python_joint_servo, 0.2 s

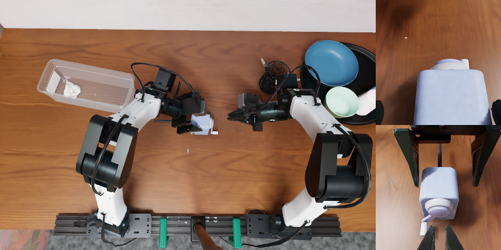R joints 1 106 66 -47 -62 -86, 330 -102 124, 3 88 -47, 100 -4 -1, 7. L joints -19 115 70 -28 49 65, 344 0 76, -4 -77 -64, -100 5 0, 83. Camera 32 43 895, 33 0 -94, 1 -100 1
right.servo_j([0.015, 1.854, 1.153, -0.813, -1.079, -1.495])
right.gripper.move(0.007)
left.servo_j([-0.337, 2.004, 1.229, -0.491, 0.853, 1.132])
left.gripper.move(0.083)

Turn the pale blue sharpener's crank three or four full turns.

right.servo_j([0.004, 1.852, 1.148, -0.820, -1.080, -1.501])
left.servo_j([-0.350, 2.010, 1.205, -0.489, 0.834, 1.134])
left.gripper.move(0.084)
